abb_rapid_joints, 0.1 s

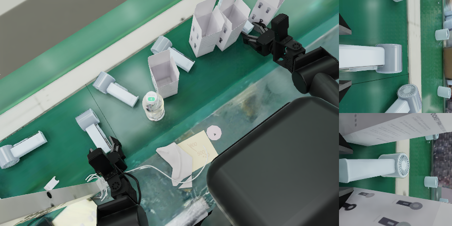R joints 19 -22 -11 -82 -19 4 15, 408 -432 24, 88 2 -48, 3 -100 1, 49. L joints 29 21 -11 -111 21 20 17, 360 234 32, 82 -2 -58, -2 -100 0, 67. Camera 173 91 950, 16 -11 -98, -58 -82 0
T_ROB_R: MoveAbsJ [19.3,-21.8,-10.9,-82.5,-19.3,4.2,14.5], vmax, fine, tool0;
T_ROB_R: g_MoveTo 49.3;
T_ROB_L: MoveAbsJ [29.2,21.0,-11.0,-110.8,21.2,20.1,16.9], vmax, fine, tool0;
T_ROB_L: g_MoveTo 66.9;

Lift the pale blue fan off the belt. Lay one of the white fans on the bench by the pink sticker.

T_ROB_R: MoveAbsJ [16.8,-21.7,-10.0,-80.1,-18.9,3.8,14.8], vmax, fine, tool0;
T_ROB_R: g_MoveTo 44.8;
T_ROB_L: MoveAbsJ [26.5,20.4,-11.8,-106.7,20.9,18.7,15.9], vmax, fine, tool0;
T_ROB_L: g_MoveTo 62.6;
